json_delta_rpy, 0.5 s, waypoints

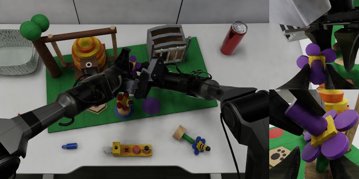R 402 17 125, 30 93 -22, 95 -30 2, 37. L 390 19 185, 66 -26 -70, -65 26 -71, 17. Camera -1 -8 889, 41 1 -91, 2 -100 0

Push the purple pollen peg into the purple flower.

{"right": {"position": {"x": -11.2, "y": -54.8, "z": 10.7}, "rotation": {"roll": -0.7, "pitch": 0.2, "yaw": -1.3}, "grip": 0.38}, "left": {"position": {"x": -1.3, "y": 1.2, "z": -1.3}, "rotation": {"roll": 0.4, "pitch": 0.2, "yaw": -0.1}, "grip": 0.00}}
